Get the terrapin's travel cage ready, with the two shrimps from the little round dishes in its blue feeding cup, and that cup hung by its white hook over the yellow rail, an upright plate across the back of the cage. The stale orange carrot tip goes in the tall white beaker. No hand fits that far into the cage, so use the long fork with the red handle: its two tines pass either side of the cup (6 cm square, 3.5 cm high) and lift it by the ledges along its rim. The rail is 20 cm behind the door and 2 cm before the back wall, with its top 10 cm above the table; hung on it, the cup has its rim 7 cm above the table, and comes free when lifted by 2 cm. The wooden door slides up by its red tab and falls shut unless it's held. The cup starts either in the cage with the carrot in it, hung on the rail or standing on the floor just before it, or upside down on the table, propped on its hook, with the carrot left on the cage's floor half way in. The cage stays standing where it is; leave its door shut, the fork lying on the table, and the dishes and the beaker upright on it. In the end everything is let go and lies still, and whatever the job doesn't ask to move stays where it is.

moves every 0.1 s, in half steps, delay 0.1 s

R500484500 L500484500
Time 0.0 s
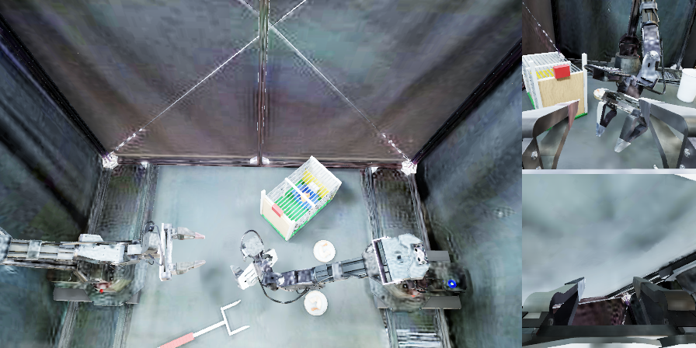C563 R478769306438566542427473437061 L457726305599509508491506599061

R500470500 L500466500
R497426499 L506436486500506504500
R494382501 L513414469501512511500
R490346498497502508500 L518466428502526526500
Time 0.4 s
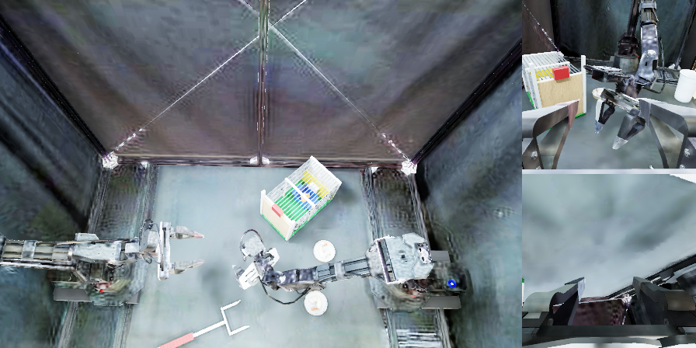C563 R480765306440568543427477435061 L457721304599513507492507599061

R490334498496502509500 L520528396503538537500
R511344517493502499494 L510570377506544544500
R531356536490500489494 L502580374508546547500
R561396568485502479488 L485580376510544547500
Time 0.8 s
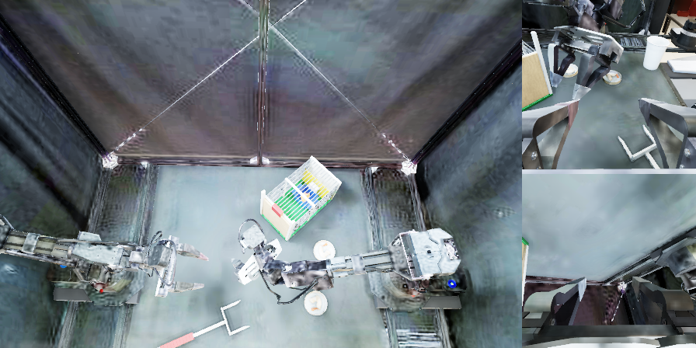C563 R482739309444572541427481434056 L458729283590540483516507598061

R581430589480500470488 L473580379508544547500
R591454597479500463488 L457582387502532553494
R596462597479500462493 L447584394496518560494
R587468588481498467500 L433588406500502563500
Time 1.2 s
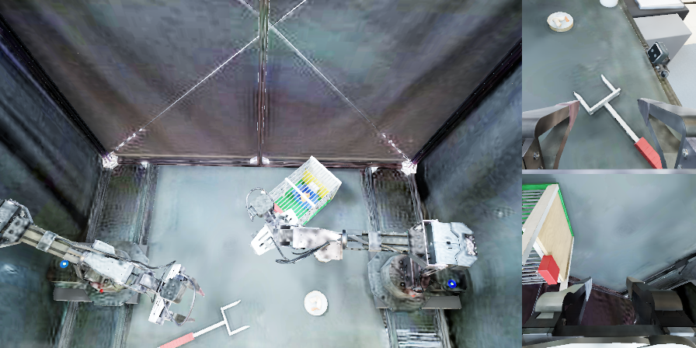C563 R497733324462586534425493434043 L452744266570564468531513594057

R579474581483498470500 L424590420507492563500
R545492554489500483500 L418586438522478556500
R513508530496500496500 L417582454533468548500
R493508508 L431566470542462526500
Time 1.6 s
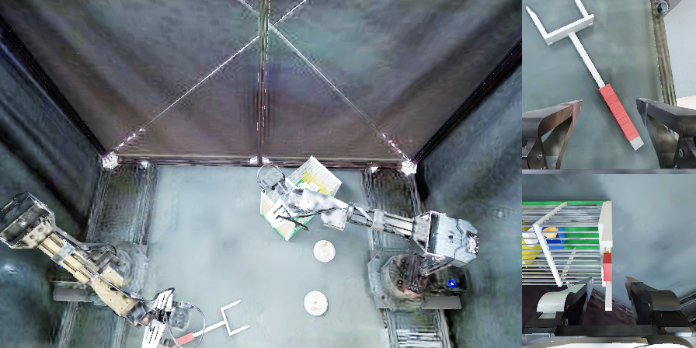C563 R511732337479594526425501434041 L436762253540589478512519598055

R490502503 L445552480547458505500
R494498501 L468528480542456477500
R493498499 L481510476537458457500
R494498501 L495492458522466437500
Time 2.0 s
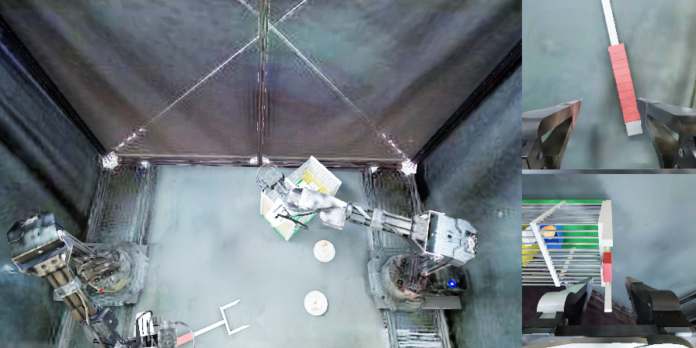C563 R510733337478594526425501434041 L426772250539591513480494598055

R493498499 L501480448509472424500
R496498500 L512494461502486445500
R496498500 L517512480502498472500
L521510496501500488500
